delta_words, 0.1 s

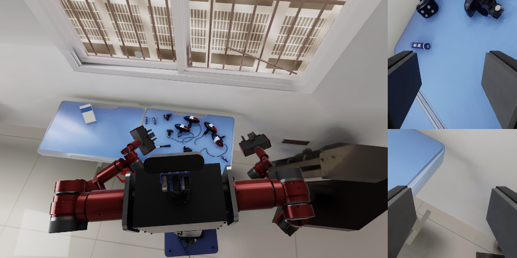R 308 1179 579, -12 60 79, 93 -21 30, 55. L -266 1175 588, 24 72 65, 49 48 -73, 47. Camera 1267, -1 88 47, 100 1 0

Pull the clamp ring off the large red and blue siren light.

R left 33 up 12 away 8 tipnear 10 ccw 5 tipleft 2 close 1 L right 50 up 1 near 2 tipaway 11 cw 17 tipleft 3 close 1
